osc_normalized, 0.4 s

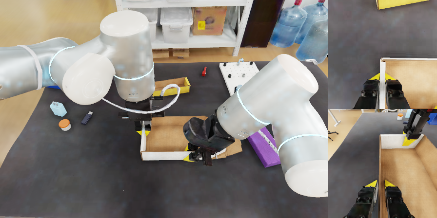R 492 -35 19, 1 51 -86, 100 -2 0, 15. L 579 102 27, 0 -2 -100, -1 -100 2, 9. Camera 173 35 595, 67 0 -75, -1 -100 -1

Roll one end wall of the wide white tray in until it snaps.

[0.003, -0.076, 0.293, -0.024, -0.004, 0.010, 0.26, -0.005, -0.003, 0.000, -0.001, 0.003, -0.001, 1.00]
